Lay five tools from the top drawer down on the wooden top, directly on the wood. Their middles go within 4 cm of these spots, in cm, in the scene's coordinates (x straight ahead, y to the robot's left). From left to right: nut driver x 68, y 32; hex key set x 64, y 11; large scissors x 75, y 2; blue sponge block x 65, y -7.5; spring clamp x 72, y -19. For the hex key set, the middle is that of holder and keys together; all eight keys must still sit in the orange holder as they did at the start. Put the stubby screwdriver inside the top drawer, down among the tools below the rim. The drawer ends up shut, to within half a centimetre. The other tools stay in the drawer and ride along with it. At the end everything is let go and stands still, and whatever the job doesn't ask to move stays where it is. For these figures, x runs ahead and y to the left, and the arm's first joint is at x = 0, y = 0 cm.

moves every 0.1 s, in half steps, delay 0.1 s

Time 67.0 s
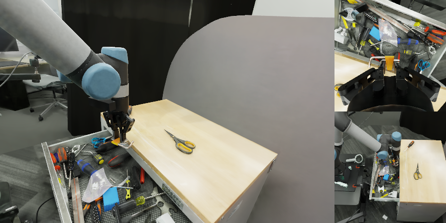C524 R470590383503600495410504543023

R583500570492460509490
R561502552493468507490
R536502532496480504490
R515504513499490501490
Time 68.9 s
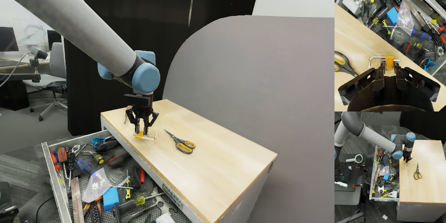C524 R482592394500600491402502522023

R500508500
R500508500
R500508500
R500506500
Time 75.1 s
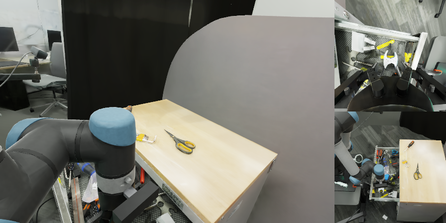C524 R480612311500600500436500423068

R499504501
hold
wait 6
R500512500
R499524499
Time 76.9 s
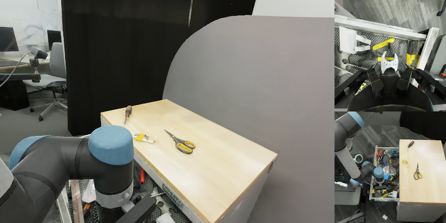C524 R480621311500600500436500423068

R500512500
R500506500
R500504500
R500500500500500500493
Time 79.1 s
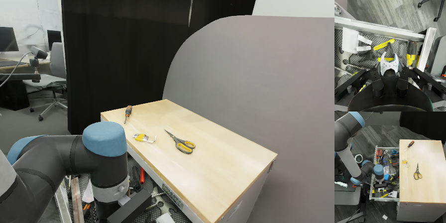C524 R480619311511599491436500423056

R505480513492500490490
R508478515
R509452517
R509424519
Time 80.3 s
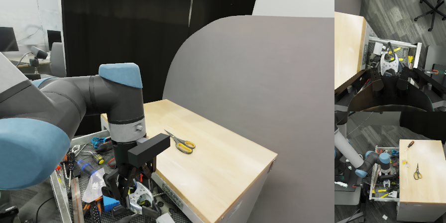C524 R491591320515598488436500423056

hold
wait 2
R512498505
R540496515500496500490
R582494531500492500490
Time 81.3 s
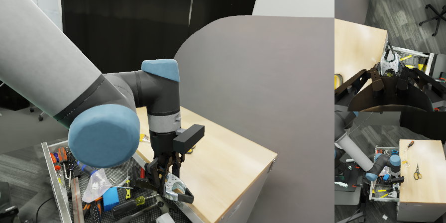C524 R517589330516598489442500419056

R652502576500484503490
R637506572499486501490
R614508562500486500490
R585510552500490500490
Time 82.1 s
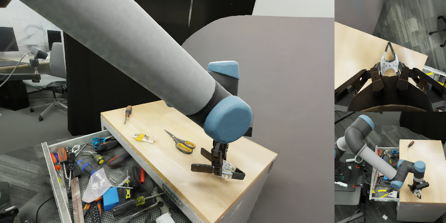C524 R550589347517598491452500412056

R499506501
R499506501
R499504501
hold
hold
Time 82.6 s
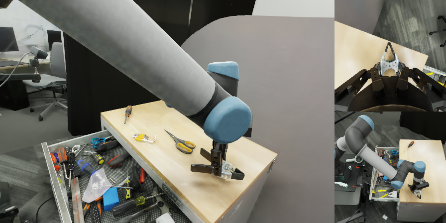C524 R550589347517598491452500412056

hold
R500504500
R500508500
R500510500
R500508500
R500508500
R500508500
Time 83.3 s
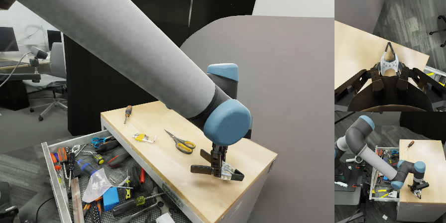C524 R550590347517598491452500412056

R500508500
R500508500
R500508500
R497508500
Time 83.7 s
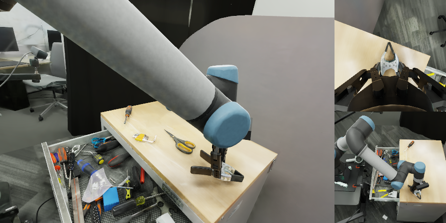C524 R550592347517598491452500412056

R497508500
R497508500
R500508500
R500506500
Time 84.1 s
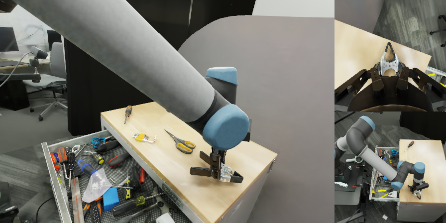C524 R550593347517598491452500412056

R500508500
R500504500
hold
hold
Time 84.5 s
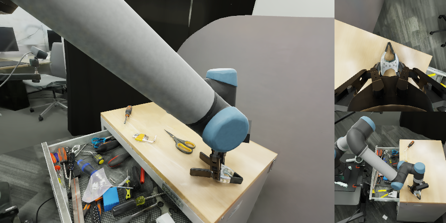C524 R550593347517598491452500412056

hold
hold
R499502499500500500515
R499502499500500500515
R500500500500500500515
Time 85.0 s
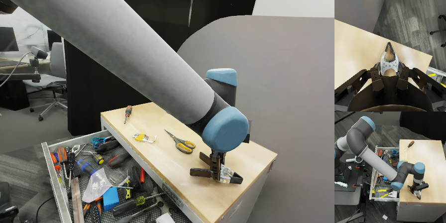C524 R550594347517598491452500412061

R500500500500500500509
hold
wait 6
R497470500
R496442499
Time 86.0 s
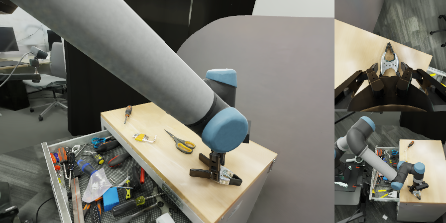C524 R549593347517598491452500412070

R482434500
R470446500
R435444498500500500495
R412430496500500500495
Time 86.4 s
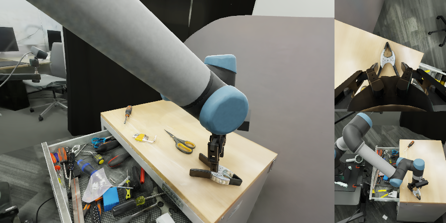C524 R544583347516598491452500412070

R392420494500500500493
R392418494
R391420493501502499495
R391420493
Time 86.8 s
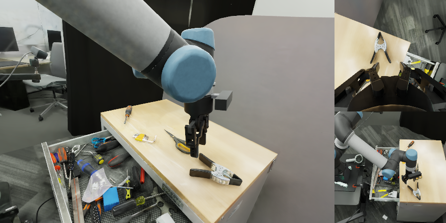C524 R525569345516598491452500412062

R405430495500500500495
R418440496
R455466497
R480484498
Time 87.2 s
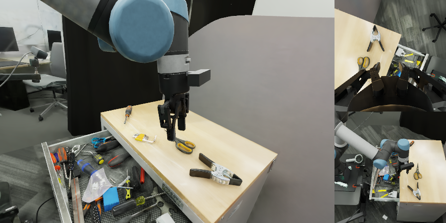C524 R510559345516598491452500412058

hold
hold
R492516500500506500500
R470564503504516501500
R435628506510532507500
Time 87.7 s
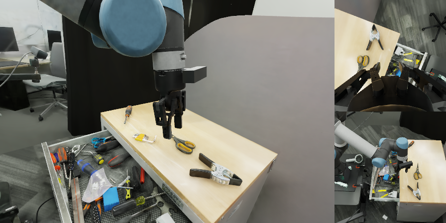C524 R508562345516598491449500414058

R397680504515544511500
R363700500515552513500
R341692491513554515500
R338662485511552515500
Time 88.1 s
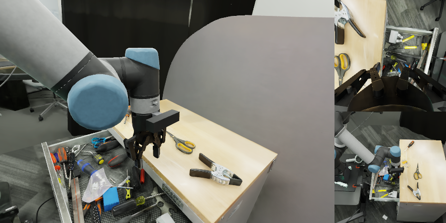C524 R487595345507600497426503432058

R359622483509544514500
R403574488505530510500
R454534494503514506500
R487508499
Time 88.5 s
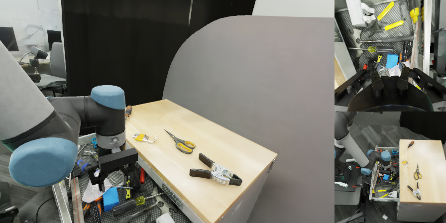C524 R467611342500600500414500450058

hold
hold
hold
R498512496500514500500
R494522492500526500500
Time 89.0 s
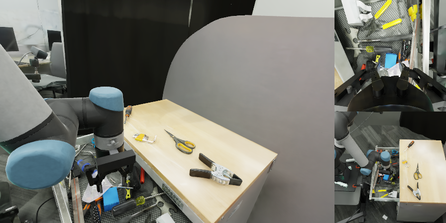C524 R467612342500600500413500451058

R494522492500526500500
R497522494500512500500
R500526497
R498536496
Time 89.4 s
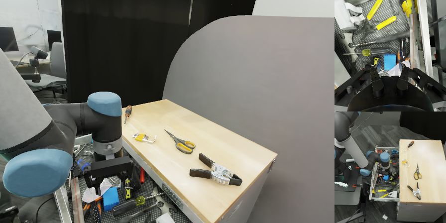C524 R466616341500600500408500460058

R498536496
R500526497
R500520497
R501514499
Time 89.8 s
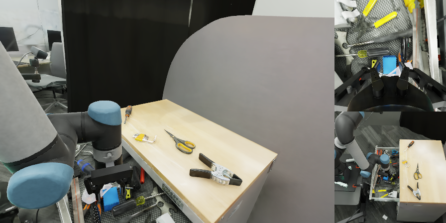C524 R466621341500600500408500460058

R501516499
R501514499
R501510499
R501504499
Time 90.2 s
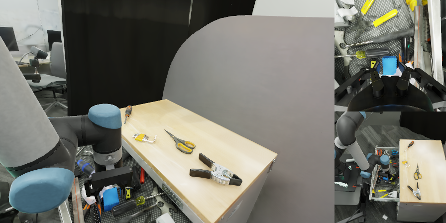C524 R466623341500600500408500460058

hold
hold
R501500499500500500460
R501500499500500500460
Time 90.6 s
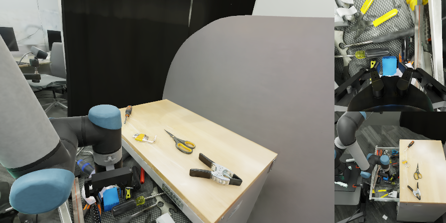C524 R466623341500600500408500460056

R501500499500500500460
R501500499500500500460
R500500500500500500473
R500500500500500500486
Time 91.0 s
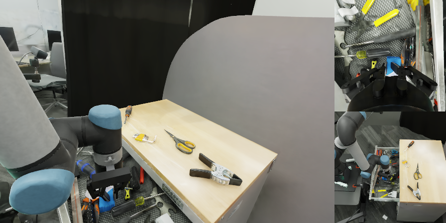C524 R466623341500600500408500460005

hold
R499500499500500500495
R500500500500500500495
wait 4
R499496501484500494495
R499490501470500486495
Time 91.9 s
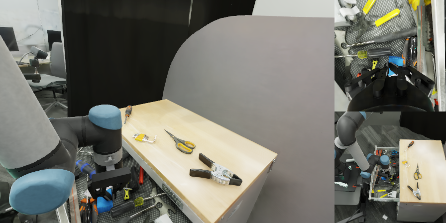C524 R466623341500600499408500461005

R497484503458500481495
R497484503458500481495
R499484504459500482495
R500484503459500482495
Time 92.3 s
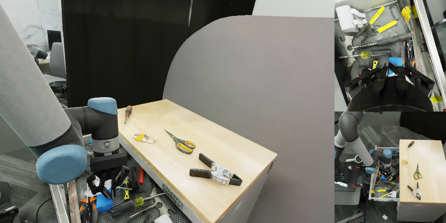C524 R466620341512596473408500461005

R505480491475500488495
R509478481488500495495
R512478475
R510478480
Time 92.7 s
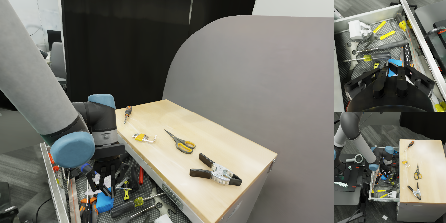C524 R467617339516591463408500461005

R508476485
R505474491
R504458496
R503442497
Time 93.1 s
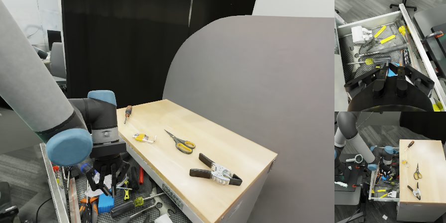C524 R468613337516591463408500461005

R507442501
R513454504
R539438514
R559408521
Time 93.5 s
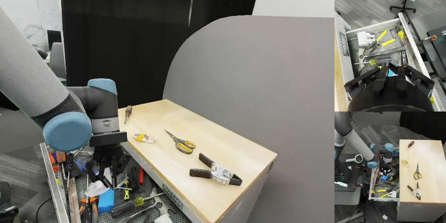C524 R470604338516591462408499461005

R576386529
R574386529
R558412523
R540438515
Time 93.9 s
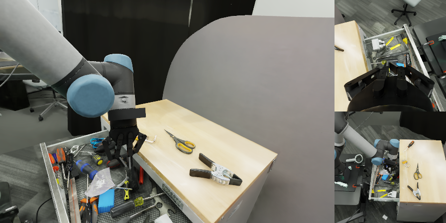C524 R482585343516591462408500461005

R519472506
R510486501
R504494498
R504494498
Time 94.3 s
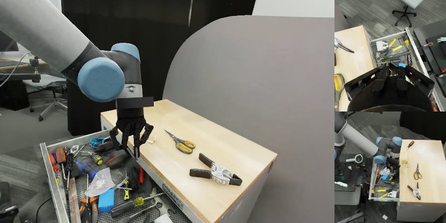C524 R484582343516591462408500461005

R503494500
R503496500
R503496500
hold
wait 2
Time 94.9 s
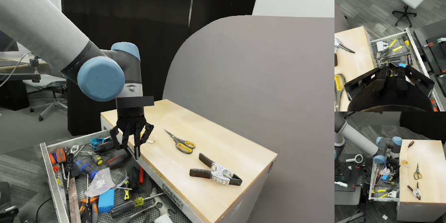C524 R484581343516591462408500461005

hold
R500500500500500500540
R500500500500500500540
R500500500500500500540
R500500500500500500540
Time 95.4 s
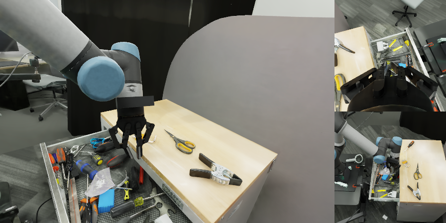C524 R484581343516591462408500461029

R500500500500500500530
R500500500500500500518
R500500500500500500506
hold
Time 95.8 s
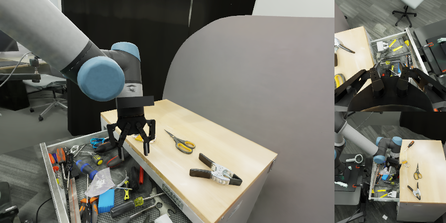C524 R484581343516591462408500461058

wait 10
R493518496506502503500
R473564489517506508500
R444616482535512515500
R417646479545518519500
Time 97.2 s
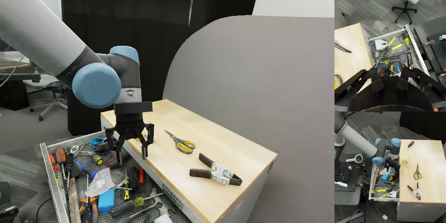C524 R480590342512595471407500464058

R403638482550518519500
R406608488546516515500
R432566495533510511500
R464530498516506506500
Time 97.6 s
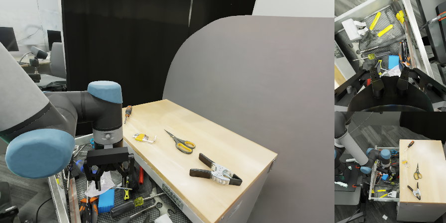C524 R465610339501600498404501473058

R489510501
R494504500
R494504500
R494504500
R494504500
R497502500
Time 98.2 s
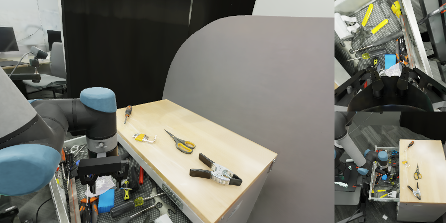C524 R464611339500600500403500474058

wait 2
R499510499
R500516497
R501520496500502500500
R503518494
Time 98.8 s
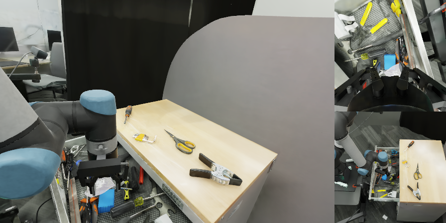C524 R464613339500600500403500474058

R501514496
R500514497
R501512499
R501514499
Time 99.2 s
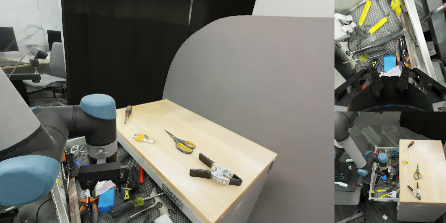C524 R464616339500600500403500475058

R501512499
R501510499
R501510499
R501508499
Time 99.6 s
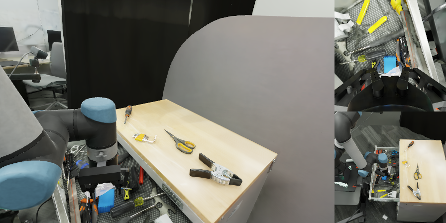C524 R464618338500600500403500475058

R501508499
R501506499
R501506499
R501506499
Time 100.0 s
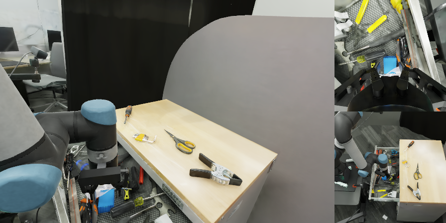C524 R464619338500600500403500475058

R501506499
R501506499
R501506499
R501506499
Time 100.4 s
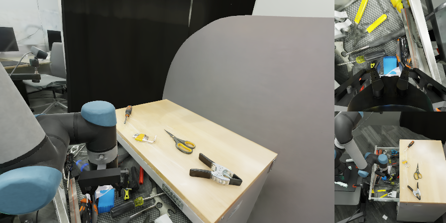C524 R464620338500600500403500475058

R503506500
R503506500
R503506500
R501506499
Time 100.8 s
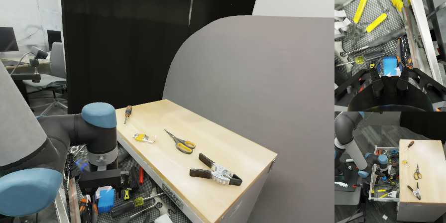C524 R464621338500600500403500475058

hold
hold
hold
hold
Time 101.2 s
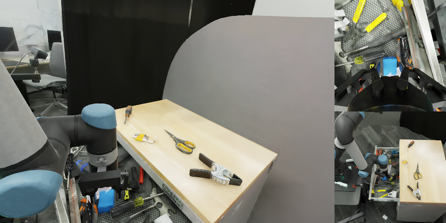C524 R464621338500600500403500475058

hold
R501502501
R501504501
R501504501
R500504500
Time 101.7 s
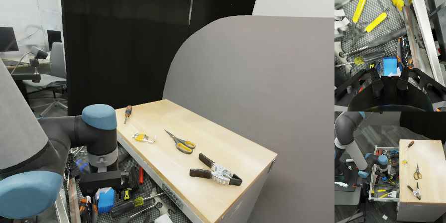C524 R464622338500600500403500475058

R500504500
R500504500
R500504500
R500504500
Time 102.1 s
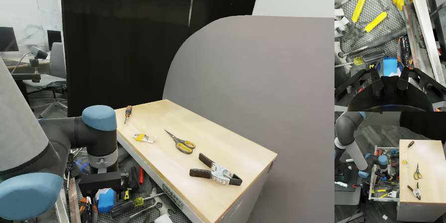C524 R464623338500600500403500475058

R500504500
R500504500
R500504500
R500504500
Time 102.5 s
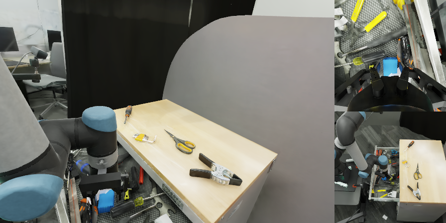C524 R464623338500600500403500475058

R500500500
hold
hold
hold
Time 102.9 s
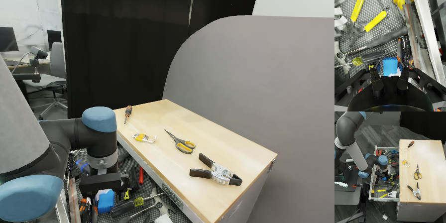C524 R464624338500600500403500475058

hold
R501498499
R500496497
R501496496
R501496496
R503498494
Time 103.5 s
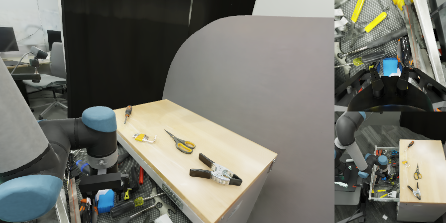C524 R464623338500600500403500475058

R501498493
R500498494
hold
hold
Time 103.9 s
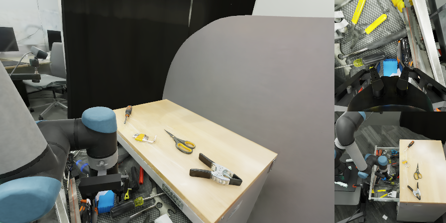C524 R464623337500600500403500475058

hold
hold
hold
hold
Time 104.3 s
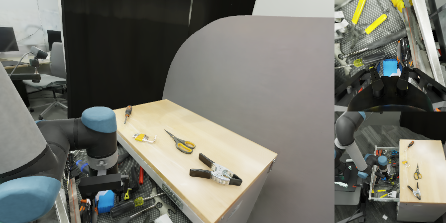C524 R464623337500600500403500475058

hold
hold
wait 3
R500500500500502500491
R500500500500502500491
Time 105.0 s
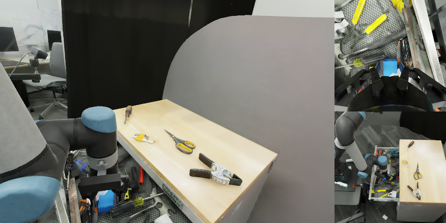C524 R464623337500600500403500475057

R500500500500500500492
hold
hold
hold
